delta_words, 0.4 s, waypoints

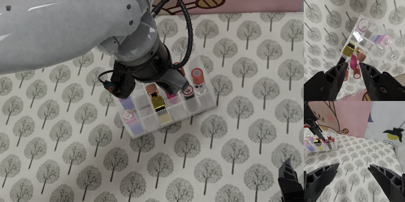R 115 581 178, -8 58 81, 99 -2 12, 79. L -112 635 363, 10 99 10, -75 1 66, 29. Camera 713, -19 87 45, 98 21 0

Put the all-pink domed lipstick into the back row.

L away 1 tipaway 0 close 17
